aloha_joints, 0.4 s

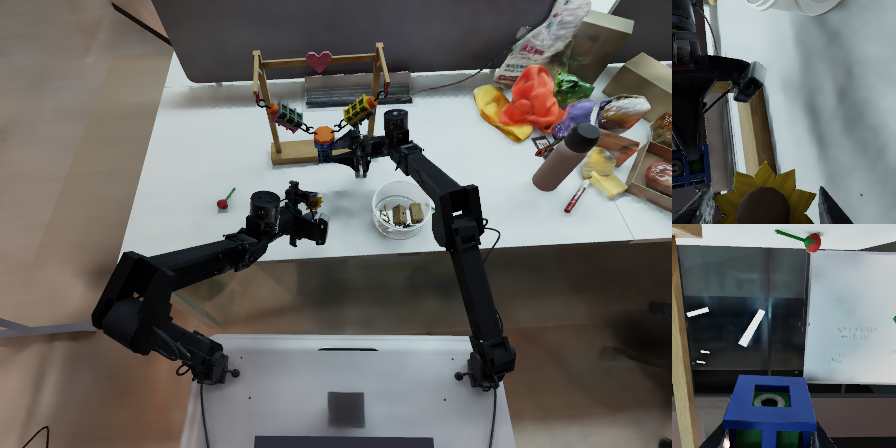R joints 16 151 127 4 -77 159, 527 40 136, -10 99 -9, -100 -10 2, 38. L joints -26 88 39 23 12 84, 376 83 118, 69 -58 -44, -48 10 -87, 51. Camera -95 13 865, 48 2 -87, 1 -100 -1
[-0.455, 1.538, 0.689, 0.403, 0.216, 1.475, 0.58, 0.278, 2.629, 2.216, 0.061, -1.347, 2.783, 0.43]

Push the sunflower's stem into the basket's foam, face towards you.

[-0.375, 1.701, 0.677, 0.818, 0.517, 1.575, 0.54, 0.278, 2.629, 2.216, 0.061, -1.347, 2.783, 0.00]
